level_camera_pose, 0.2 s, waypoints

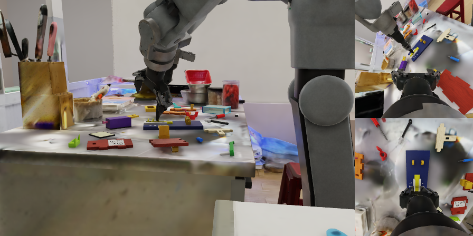R -67 200 1139, -18 98 -1, 7 0 -100, 24. L -83 132 974, -19 70 69, 66 61 -44, 101. Camera 236, 0 18 98, 100 0 0
R483550535482598499507500400024 L479533493481570569566561456101

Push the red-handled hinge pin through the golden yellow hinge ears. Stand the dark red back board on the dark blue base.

R484550534483598499507500400031 L482532488482568571573558463102
